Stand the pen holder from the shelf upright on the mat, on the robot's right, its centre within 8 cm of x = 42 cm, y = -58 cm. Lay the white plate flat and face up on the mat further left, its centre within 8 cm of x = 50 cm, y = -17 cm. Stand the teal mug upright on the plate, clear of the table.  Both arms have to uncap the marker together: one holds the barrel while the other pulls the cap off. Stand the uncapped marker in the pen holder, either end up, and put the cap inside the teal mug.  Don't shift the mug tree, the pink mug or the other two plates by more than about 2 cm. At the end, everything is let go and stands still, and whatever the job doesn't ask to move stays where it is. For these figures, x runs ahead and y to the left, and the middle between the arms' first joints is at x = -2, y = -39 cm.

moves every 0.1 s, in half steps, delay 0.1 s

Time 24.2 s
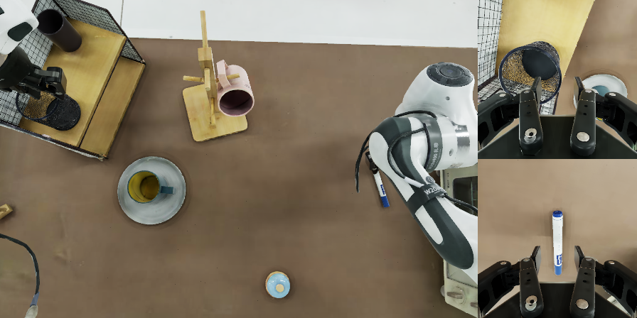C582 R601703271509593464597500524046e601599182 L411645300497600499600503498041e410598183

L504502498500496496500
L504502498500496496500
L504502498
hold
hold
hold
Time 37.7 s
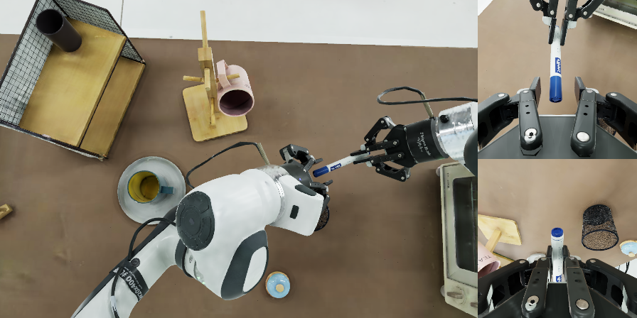C582 R567664273440580490534514407014e605585162 L548657264566571525538496408043e430588164

L492506500
L492506498
L492504498
L492504498
L492504498
L492504498
L492504498500498500460
L492504496500498500460
L492504496500500500460
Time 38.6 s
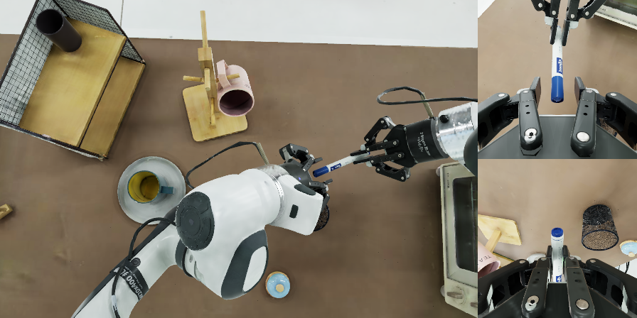C582 R567664273440580490534514407014e605585162 L548658264566571525539497408028e430588164

L492502496500500500471
L492502496500500500485
L492500496500500500485
R502500502 L488500494500500500485
R506502502 L482498493
R512504506 L470496487
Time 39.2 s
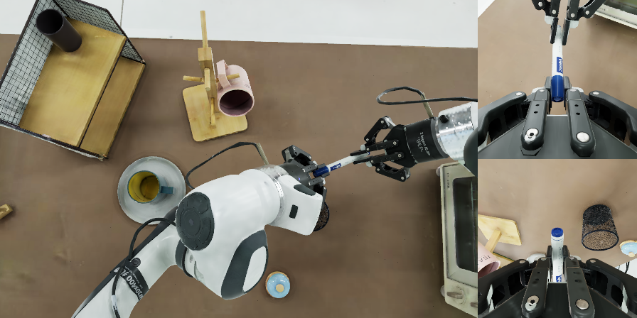C582 R567664273440580490534514407014e605585162 L548658264567570525539496408015e429588164

R518504507 L457492481
R526506511 L443488476
R537508515 L429484470
R547510516 L421482465
R557516522 L415482463502500506490
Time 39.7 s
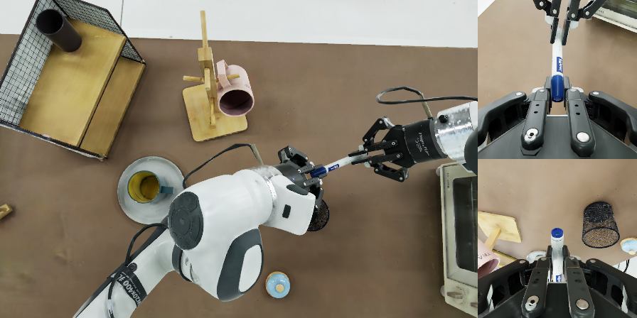C582 R568664274439579491533515407014e605585163 L544657263568569525539495408015e428586161

R553516518 L421484463502500506490
R532510509 L437488466
R514504502500496494490 L457492469
R506500498498496494490 L471496473500504504490
R504498494498496494490 L479498477
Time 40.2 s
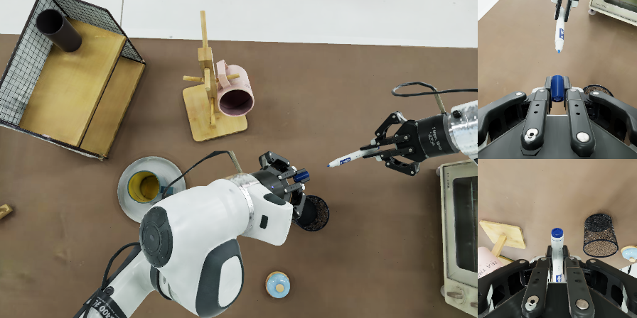C582 R573665276439579492532516407014e606586165 L537655261567570527541496409015e426583155

R504500494498496496490 L483498481
R504500492498496496490 L483496483
R504502492498496496490 L483494483
R504502492498496496490 L483494483
R504502492498496494490 L483494483
R504502492498496494490 L483494483
R504502492498496494490 L483494483
R504502492498496494490 L483494485
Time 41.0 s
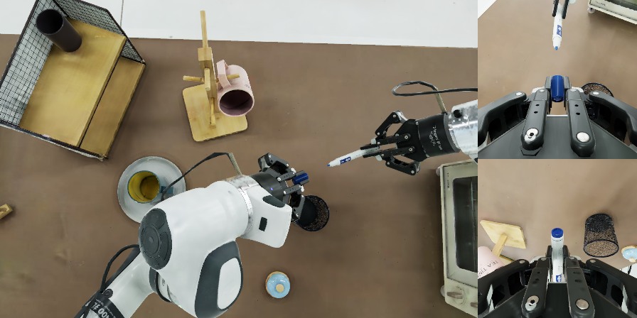C582 R573665276439579492532516407014e606586165 L536655260567570526540496408015e425583153

R504502492498496494490 L486496488
R504502492498496494490 L492498492
R504500494 L498500496
R502500496
L502502502
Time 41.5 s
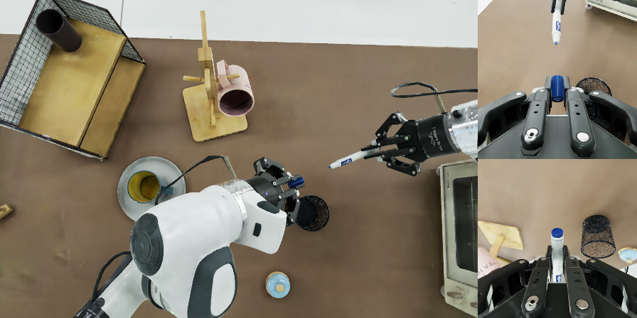C582 R574665276441580491534515407014e606586165 L535655258566570526539497408015e425582151

L502500504
L502500504
L504500504
L504500504
L504500504
L504500504
L504500504
R488500490502500500490 L488504502498500500490
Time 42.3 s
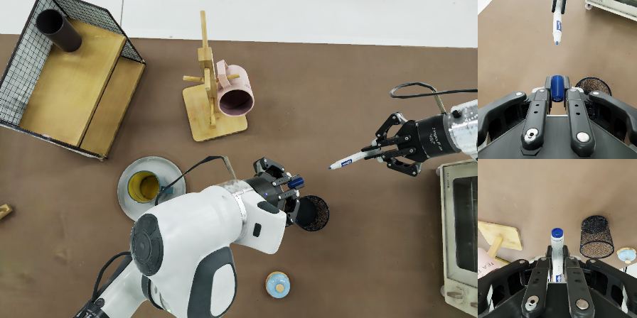C582 R574665275441580491534514407014e606586164 L534655258566570526539497408015e424582151

R475500483508498500490 L474508503496498500490
R457498463528488493490 L432516502484486505490
R444496448548482486490 L394524500472474511490
R439488428567472476490 L354526495459458517490
R441480410577468469490 L328526492453448524490
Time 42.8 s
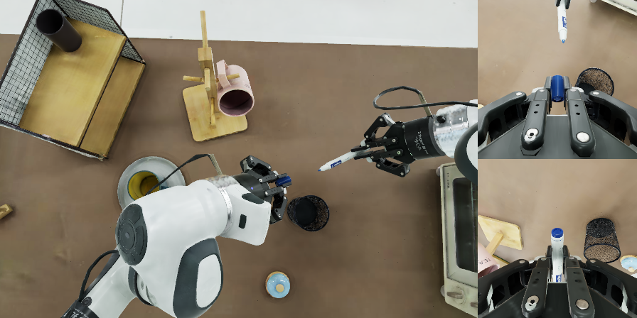C582 R566666275446584499543526414014e604583157 L523658259563575522547487412015e423581148

R453474402581464459490 L313524488451440530490
R464478399580462451490 L311522489451436532490
R477486405576462441490 L313520488453432534490
R483492413572462435490 L316520492455430534490
R489498420566464430490 L318526494459428535490
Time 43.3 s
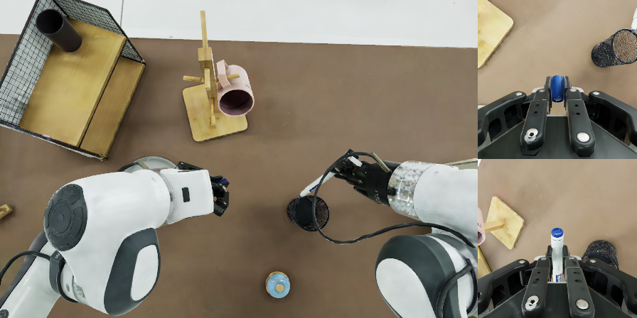C582 R554662262476591534577539450014e602577130 L485663258537592513581475447015e419579140

R491502426561466426490 L318532498463426537490
R500506436553470424490 L326542500467426539490
R508508444547474424490 L332550502471426541490
R516520453538482437490 L358564503477434539490
R521532461530486447490 L382578506481442537490
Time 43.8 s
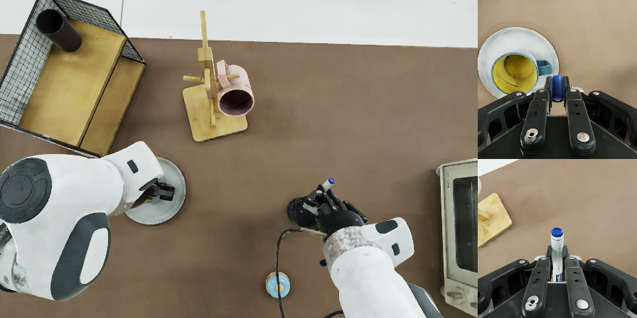C582 R548663254506581558596512473014e596578117 L456670256513599504599488488015e417579140

R525564465519492467490 L426592511489458526490
R527592467511496482490 L459604515493472518490
R527602469508498492490 L483602521498484510490
R525602471 L495598526502492506490
R519590475 L501586526504494504490
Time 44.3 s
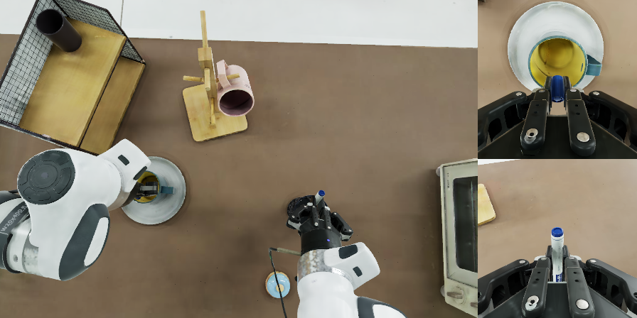C582 R549678249516574565597500477014e588580115 L446688254502600497600498506015e416580146

R513582478 L501574526506496506490
R511566482 L503560524506496506490
R510558486 L505550524506498506490
R510548488 L507540524506498504490
R512544488 L507534524506498504490
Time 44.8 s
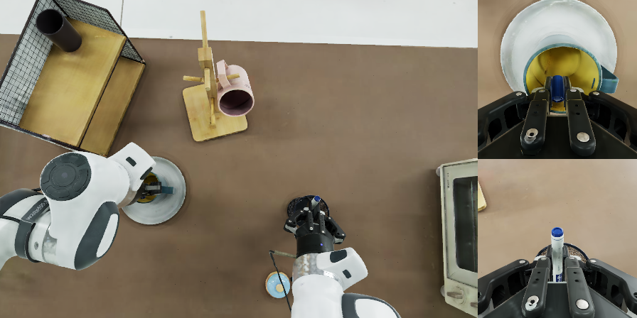C582 R549686248516573566597499476014e584581117 L445697254502600497600498506015e415581151

R512536488 L509526524506498504490
R512530488 L507520522506498504490
R512526488 L507516522506498504490
R512524488 L507514522508498504490
R512524488 L507514524508498506490
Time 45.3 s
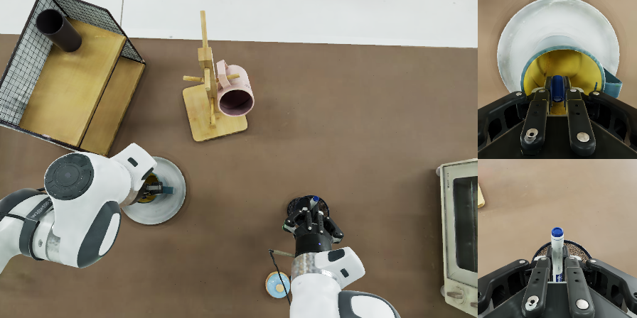C582 R549688248516573566597500476014e583581118 L445698254502600497600498506015e415581152

R512522488 L507514522506498506490
R512522488 L507512522506498504490
R512522488 L509512520506498504490
R512522488 L509512520506498504490
R512522488 L509512520506498504490
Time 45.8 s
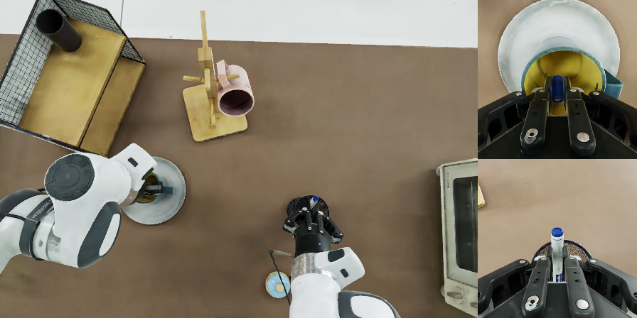C582 R549688247516574566597500476014e583581118 L445698254502600497600498506015e415581152

R512520490 L509512520506498504490
R510514494 L509512520506498504490
R506506498 L509512518504498504490
L506510514
L502506510
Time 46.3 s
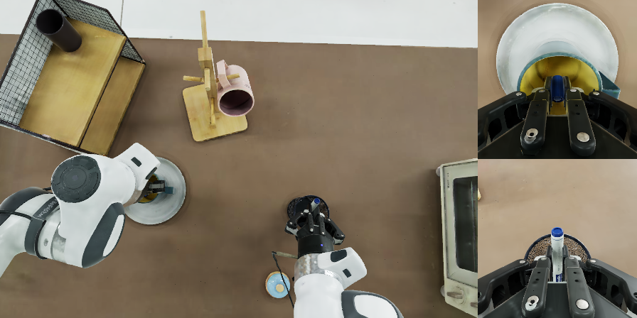C582 R551691246515575565597500477014e583581119 L446700256500600499600500507015e415581153

L498500510
L496498510
L498496510
L498496510
L498496510
L498496510
L498496510
L500498508
L502498508
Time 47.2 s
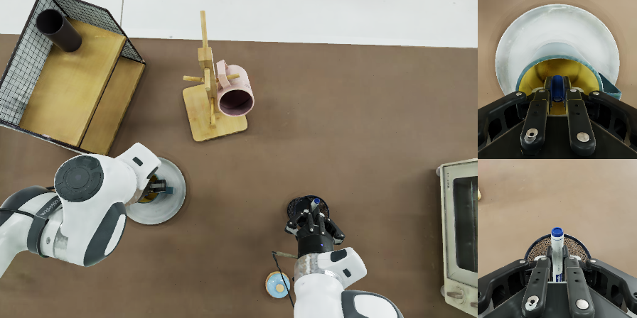C582 R551691246515575565597500477014e583581119 L446700256500600500600500507015e415581153

L502500506
L502500504
hold
hold
hold
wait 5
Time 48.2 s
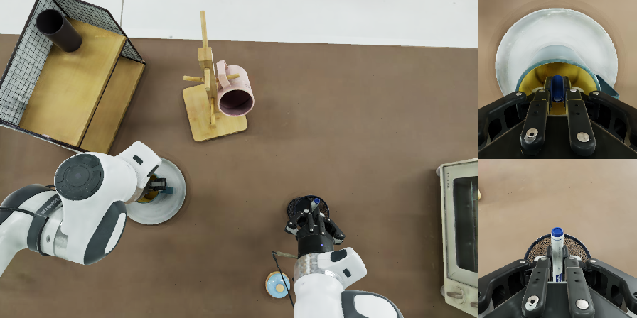C582 R551691246515575565597500477014e583581119 L446700257500600500600500507015e415581154

hold
hold
R502498500500500500522 L500498498500500500514
R502498498500500500522 L500498498500500500509
R502496500500500500522 L500498498500500500509
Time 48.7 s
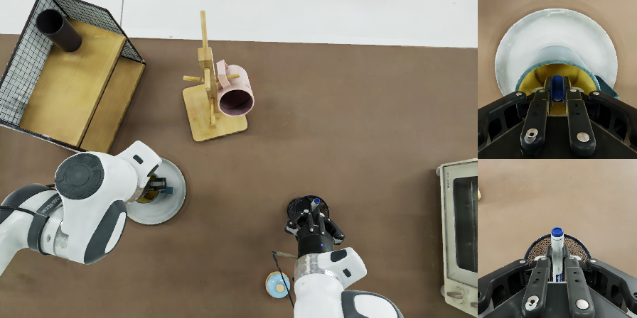C582 R551691246515575565597500477024e583581119 L446700257500600500600500507020e415581154

R502496500500500500512
R500488496 L500484498
R500480494 L500472498
R497458484 L498444496
R495438476 L498420494
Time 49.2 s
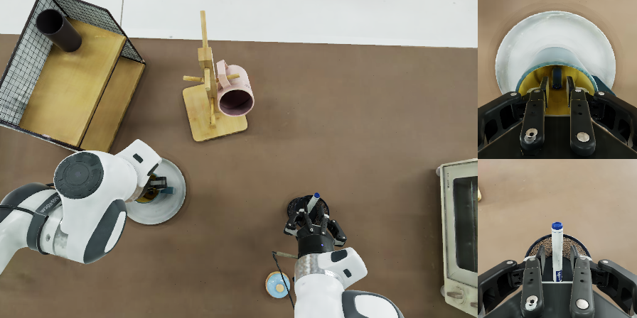C582 R550688246514575565597502478036e585581115 L446697259500600500600500507024e415581153

R497420466 L496406490
R499410458 L498400486
R504406446 L485402479
R508406436 L473406473
R512420436 L465418471
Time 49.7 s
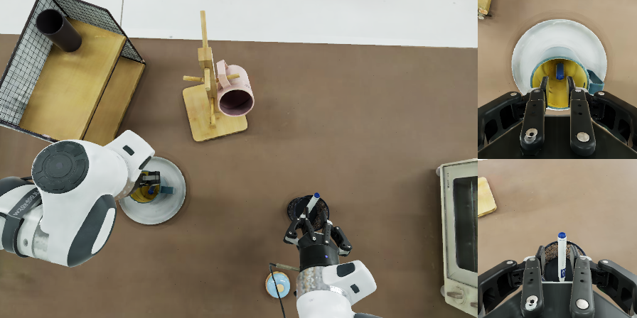C582 R548673242514574566597502478036e590582106 L444682259498600500600502509024e415580148

R514436437 L463428471498504494500
R514460449494502496500 L473446475498504494500
R515478459492500498500 L483460477498506494500
R513496470490500498500 L493474480498506494500
R511508478488500498500 L499484480498506494500
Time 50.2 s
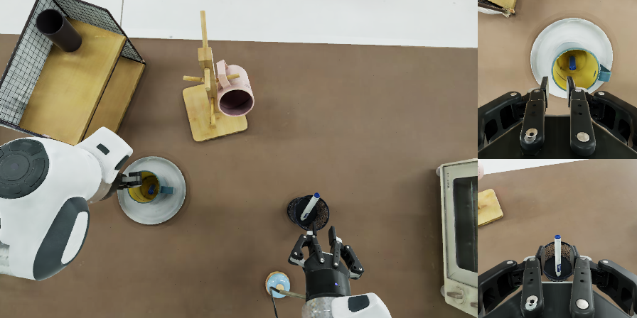C582 R549662236515571569597502477036e595584094 L438673258497600500599503510024e415579143

R509514480488500498500 L501488482498506494500
R507514482488500498500 L501490482500506494500
R505514482488500498500 L501490482500506494500
R505514482488500498500 L501490482500506494500
R505514482488500498500 L501490482500506494500
R505514482488500498500 L501490482500506494500
R503514482488500498500 L497492484500504494500
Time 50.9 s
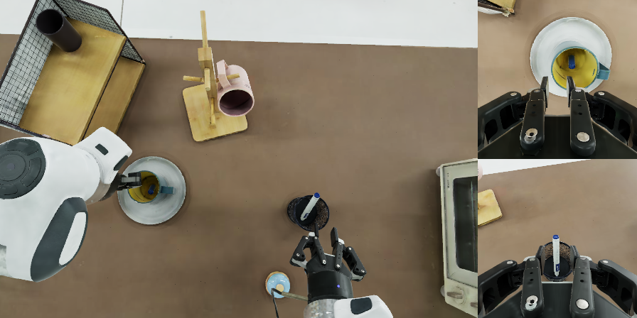C582 R550663235516572567597501476036e596585093 L439672257499600500600501508024e415579142

R501510484490498500500 L493496484
R500506490494498500500 L494500488
R500504492 L498504490
R502504494 L500506492
R502504494 L500506492
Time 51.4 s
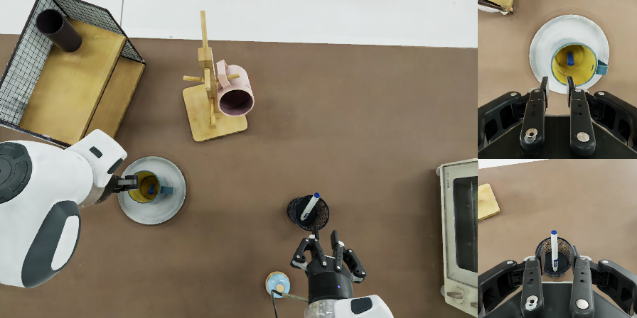C582 R550663234516574566597500476036e597585093 L439671256500600500600500508024e416579140

R502504494 L500506492
R502504494 L500506494
R502504494 L500504494
R500504494 L500504494
R500504496 L500504494
L500504494
L500504494
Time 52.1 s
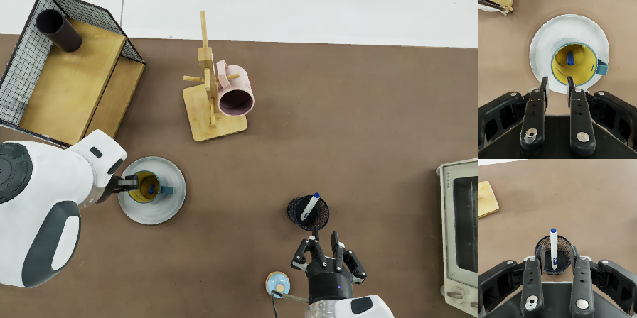C582 R550664233516574565597500477036e597585093 L439671256500600500600500508024e416579140

L498504494
L498502496
hold
hold
hold
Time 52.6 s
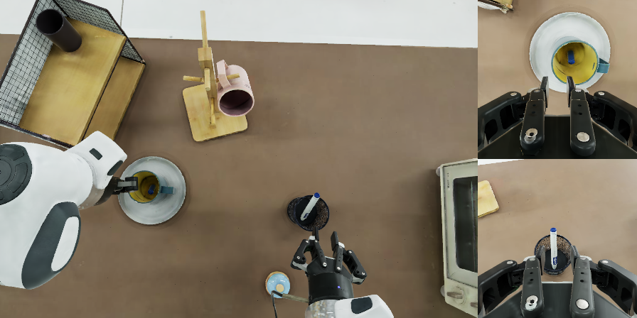C582 R550664233516575565597500477036e597585093 L438672256500600500600500507024e416579140

hold
hold
hold
hold
hold
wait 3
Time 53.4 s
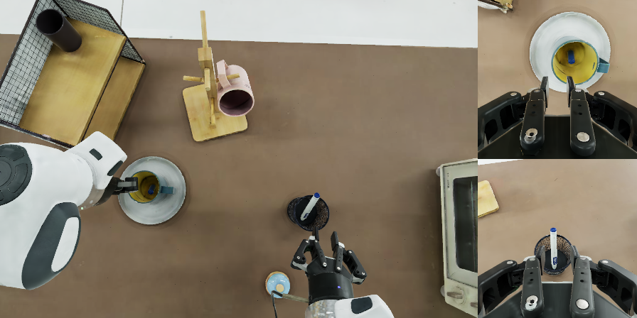C582 R550664233516575565597500477036e597585093 L438672255500600500600500507024e416579140

hold
hold
hold
hold
hold
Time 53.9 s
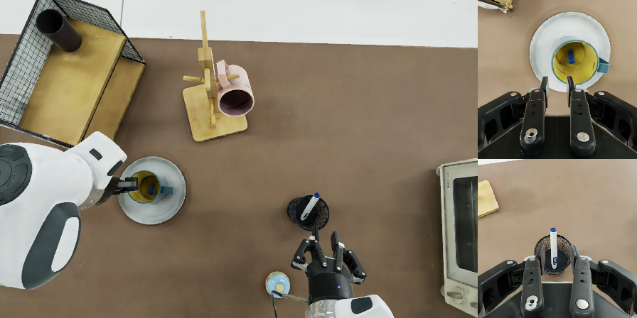C582 R550664233516575565597500477036e597585093 L438672255500600500600500507024e416579140

done
